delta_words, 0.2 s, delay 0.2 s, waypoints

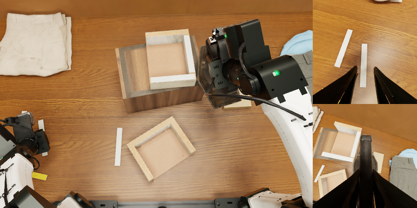R 164 604 327, -8 83 55, 95 -9 29, 26. L -396 852 203, -13 84 53, 96 -2 27, 38. Camera 907, -1 94 35, 100 1 0

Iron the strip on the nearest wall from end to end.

R right 60 down 10 away 10 tipaway 6 cw 6 tipleft 6 close 26 L left 1 up 1 tipaway 0 close 1
